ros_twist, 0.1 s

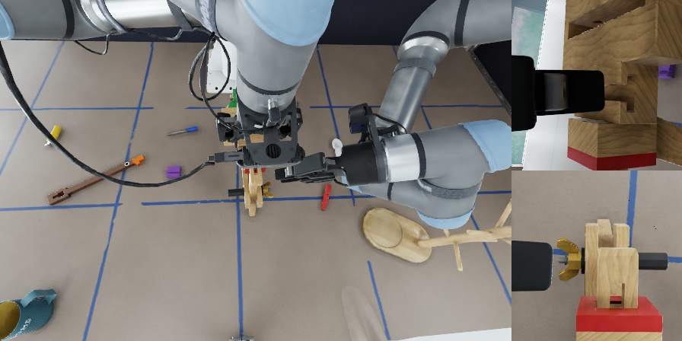R 571 37 325, -17 -2 -99, 5 -100 1, 78. L 643 90 310, -7 -89 -46, -14 46 -88, 34. Camera 807 5 703, -41 7 -91, 6 100 5

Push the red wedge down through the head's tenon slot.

right_twist: {linear: {x: 0.003, y: -0.002, z: 0.008}, angular: {x: 0.00, y: 0.00, z: 0.00}}
right_gripper: {position: 0.078}
left_twist: {linear: {x: 0.000, y: 0.000, z: 0.000}, angular: {x: 0.00, y: 0.00, z: 0.00}}
left_gripper: {position: 0.034}
